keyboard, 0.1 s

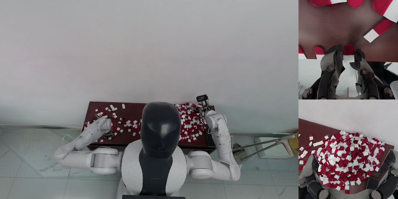R 394 1088 633, -21 57 79, 96 -3 27, 120. L -295 1374 492, 1 100 1, 100 -1 6, 20. Camera 1403, 2 85 53, 100 -3 0

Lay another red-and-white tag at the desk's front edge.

L> a4 f4 s3 e1 x15
